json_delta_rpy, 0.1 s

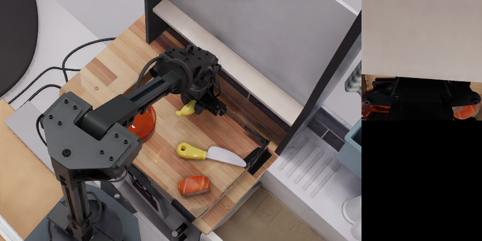R 286 53 48, 0 1 -100, 11 -99 -1, 18. Camera 32 -173 869, 24 25 -94, 72 -69 0

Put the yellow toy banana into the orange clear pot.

{"arm": {"position": {"x": -2.1, "y": 1.4, "z": -0.1}, "rotation": {"roll": 0.0, "pitch": 0.1, "yaw": 0.2}, "grip": 0.09}}
